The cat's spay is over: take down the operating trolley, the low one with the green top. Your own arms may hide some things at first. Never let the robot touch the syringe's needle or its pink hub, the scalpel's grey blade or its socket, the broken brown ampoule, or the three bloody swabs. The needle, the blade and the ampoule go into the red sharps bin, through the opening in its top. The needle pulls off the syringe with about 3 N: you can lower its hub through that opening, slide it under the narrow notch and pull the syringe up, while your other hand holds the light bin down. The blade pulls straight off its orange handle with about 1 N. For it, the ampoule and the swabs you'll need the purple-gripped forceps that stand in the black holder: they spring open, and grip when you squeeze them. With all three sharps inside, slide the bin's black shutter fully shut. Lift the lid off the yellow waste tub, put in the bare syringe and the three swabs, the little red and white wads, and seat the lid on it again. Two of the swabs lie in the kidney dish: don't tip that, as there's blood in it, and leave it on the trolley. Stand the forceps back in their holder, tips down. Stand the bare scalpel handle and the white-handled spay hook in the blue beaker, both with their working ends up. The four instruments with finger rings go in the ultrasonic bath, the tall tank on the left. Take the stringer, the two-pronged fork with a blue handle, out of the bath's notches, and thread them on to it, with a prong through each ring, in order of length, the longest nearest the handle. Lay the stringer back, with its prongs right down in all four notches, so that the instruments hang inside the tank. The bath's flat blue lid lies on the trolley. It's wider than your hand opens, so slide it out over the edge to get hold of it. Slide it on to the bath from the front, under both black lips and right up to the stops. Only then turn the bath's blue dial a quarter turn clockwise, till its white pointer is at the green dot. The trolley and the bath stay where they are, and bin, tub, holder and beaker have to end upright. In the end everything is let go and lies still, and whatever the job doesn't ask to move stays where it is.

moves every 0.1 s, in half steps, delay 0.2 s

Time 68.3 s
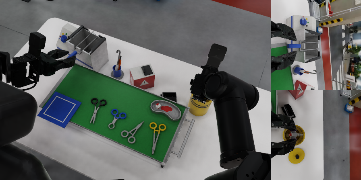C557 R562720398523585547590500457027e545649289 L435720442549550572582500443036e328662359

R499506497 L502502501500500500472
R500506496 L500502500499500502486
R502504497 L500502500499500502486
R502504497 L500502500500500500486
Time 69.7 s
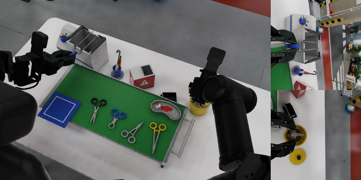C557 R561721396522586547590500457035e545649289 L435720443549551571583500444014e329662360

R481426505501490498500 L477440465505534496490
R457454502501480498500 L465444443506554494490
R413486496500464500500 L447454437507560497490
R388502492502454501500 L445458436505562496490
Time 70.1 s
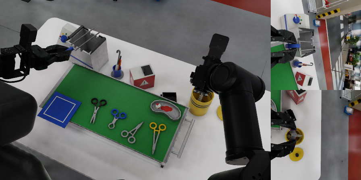C557 R559707397521585548592499461035e547645289 L433709437563548561570498429014e321650359

R375510489500450500500 L447468444504558498490
R377514486498450499500e494516501 L447480453503554499490
R394512489500458500500e493516507 L450482455503554499490
R404508493501464503500 L450482460503554499490
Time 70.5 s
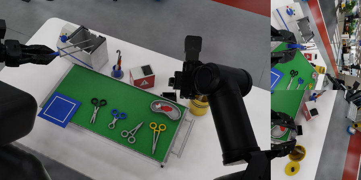C557 R537708395504585552600500492035e547645287 L424701423586544528531499405014e312631354

R435504495500474500500 L451482461501556498490
R455504496498482499500 L453478462502558497490
R478498501500492500500 L458480469504552498490
R492498502 L465480476504544498490
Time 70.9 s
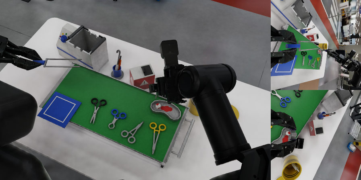C557 R520710393492585551599501515035e547646288 L413698411589543488488498401014e313632355

R498498503 L478482486502532497490
L487486494502520497490
L496490500504510498490
L501494503
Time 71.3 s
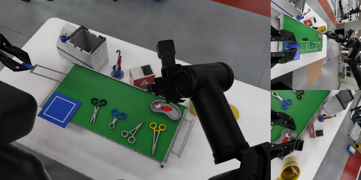C557 R519710393491586551599501517035e546646289 L406696405583542463460499408014e316640358

L503494502
L503494499
L503494499
L503496499
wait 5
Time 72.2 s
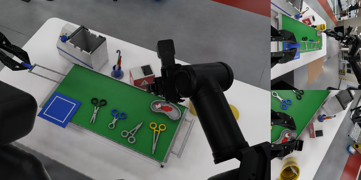C557 R518710394491585551599501517035e546647288 L406695405582542461457500410014e317641358

R502516492
R505532484
R504544474
R503544476498500499500
R503538480
R499532483
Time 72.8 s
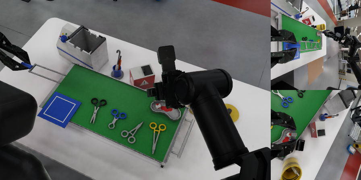C557 R520715392491585552599500517035e547648286 L406695405582542461457500410014e317641358

R500520488498500499465
R498510492498500499465
R500504496498500499472
R499504494499500502472
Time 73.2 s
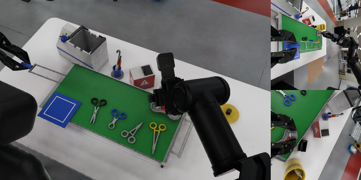C557 R520719390492585552599500517028e547650284 L406695405582542461457500410014e317641358

R498504496499498502472
R499504494
R500504496
R500504496
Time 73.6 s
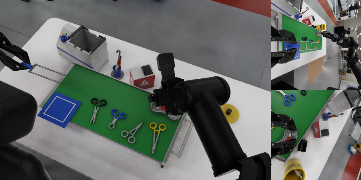C557 R520719390491585552599500517028e547649284 L406695405582542461457500410014e317641358

R499504497
R499504497
R499504497
R499478497
R499454497
R515436509503506499490
R530430516504512498490
R574452522504528498490
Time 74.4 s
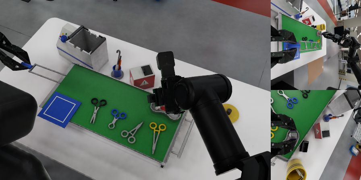C557 R519715388491586550599501517028e547648284 L406695405582542461457500410014e317641358

R611470530504544500490
R634484530502554501490
R637486530502556501490
R618486530504548500490
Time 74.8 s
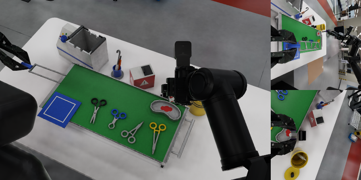C557 R535708391503586551600500494028e548646285 L406695405582542461457500410014e317641358

R599488526504540500490
R567488520502528501490
R545488518502520501490
R518488516503510502490
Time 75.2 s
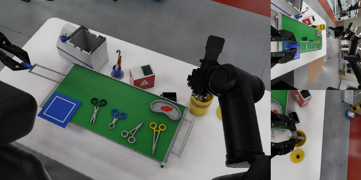C557 R558708395519586547593499463028e547645287 L406695405582542461457500410014e317641358

R505490510
R499490509
R499492509
R499492509
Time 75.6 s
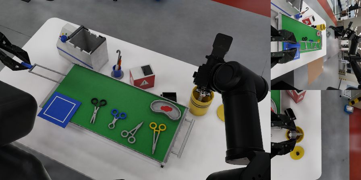C557 R562707396522586546590500457028e547645289 L406695405582542461457500410014e317641358

R499492509
R501492506
R501496503
hold
hold
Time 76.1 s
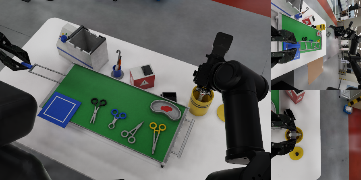C557 R562706397522586547590501457028e546645290 L406695405582542461457500410014e317641358

hold
R498524499496498500490
R498546496492498502490
R496568495492500502490
R499572497
R496566495
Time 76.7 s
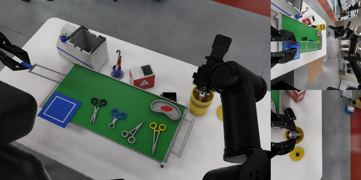C557 R562712397521587545591500458028e546646291 L406695405582542461457500410014e317641358

R495554492
R498528496497500501514
R499514494497500501506
R499504497
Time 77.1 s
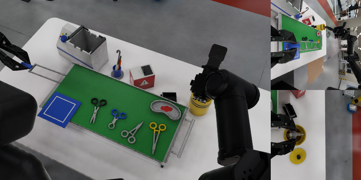C557 R562722397521587544590500457028e544649292 L406695405582542461457500410014e317641358

hold
hold
hold
hold
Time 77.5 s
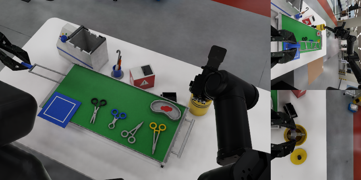C557 R562723397521587544590500457036e544650292 L406695405582542461457500410014e317641358

hold
hold
hold
R501476498
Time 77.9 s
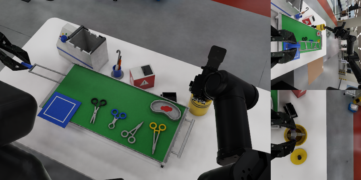C557 R562723397521588544590500457036e544649292 L406695405582542461457500410014e317641358

R501452498
R504420505
R503406507
R474420519503486499500
R449442530504476500500
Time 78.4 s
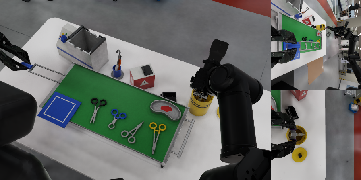C557 R561714396521588542590499457036e545647292 L406695405582542461457500410014e317641358

R417480540503464499500
R400506544503458499500
R395540541500458500500
R406562539500462500500
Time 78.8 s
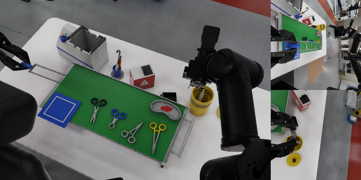C557 R550706401512587547597500475036e544643296 L406695405582542461457500410014e317641358

R434576523499476502500
R459578513499486502500
R485566502
R491548499
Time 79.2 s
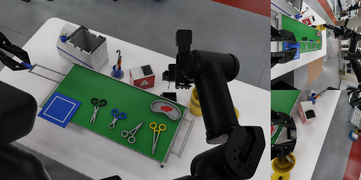C557 R535717408501587549600500497036e541646301 L406695405582542461457500410014e317641358

R497522501
R498508499
hold
hold
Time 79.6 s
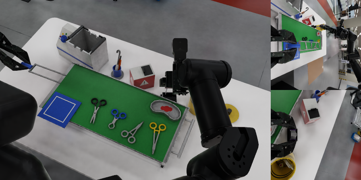C557 R533725408500587549600500499036e539649301 L406695405582542461457500410014e317641358

R499510502
R499522502
R497534501
R497536501
R498536499
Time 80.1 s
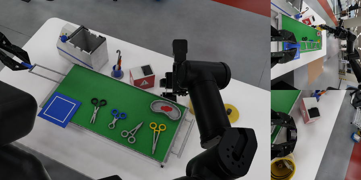C557 R533728408500587549600500499036e539650301 L406695405582542461457500410014e317641358

R498536499
R498534499
R497530498
R498518499500502500510
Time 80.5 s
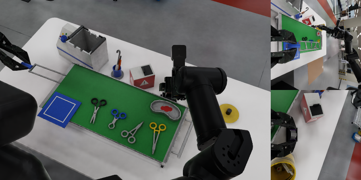C557 R533734409500587549600500499035e538652302 L406695405582542461457500410014e317641358

R498508499500502500510
R497502501500500500508
hold
hold
